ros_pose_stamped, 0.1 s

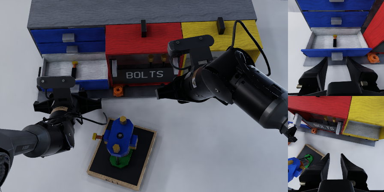R 330 -74 172, 38 14 -91, 26 -96 -4, 27. L 391 210 46, 82 5 -57, 6 -100 -1, 46. Camera -9 17 755, 48 0 -88, 1 -100 0
right_pose: {position: {x: 0.3295, y: -0.0738, z: 0.1716}, orientation: {x: -0.970, y: -0.124, z: -0.203, w: 0.047}}
right_gripper: {position: 0.0269}
left_pose: {position: {x: 0.3907, y: 0.2097, z: 0.0461}, orientation: {x: -0.887, y: -0.023, z: -0.461, w: 0.017}}
left_gripper: {position: 0.0460}

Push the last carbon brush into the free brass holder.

right_pose: {position: {x: 0.3122, y: -0.0733, z: 0.1837}, orientation: {x: -0.948, y: -0.228, z: -0.207, w: 0.075}}
right_gripper: {position: 0.0267}
left_pose: {position: {x: 0.3754, y: 0.2088, z: 0.0569}, orientation: {x: -0.888, y: -0.022, z: -0.458, w: 0.014}}
left_gripper: {position: 0.0457}
